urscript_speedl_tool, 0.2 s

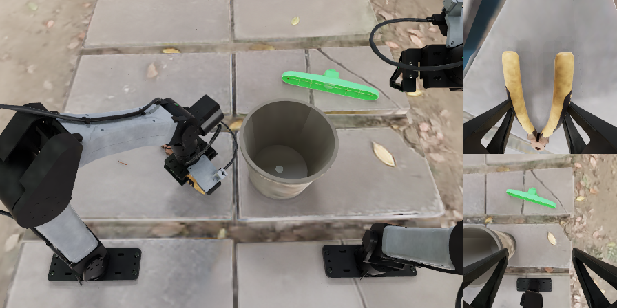R 351 408 367, -2 89 46, 100 1 3, 98. L -87 697 317, 6 100 4, -71 7 -70, 69. Camera 712, 1 89 46, 100 -1 0

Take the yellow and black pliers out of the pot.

speedl(in_tool([0.000, 0.000, 0.000, 0.00, 0.00, 0.00]), a=5) # right
rq_move(0) # right
speedl(in_tool([-0.001, -0.002, -0.001, 0.01, -0.01, 0.00]), a=5) # left
rq_move(27) # left
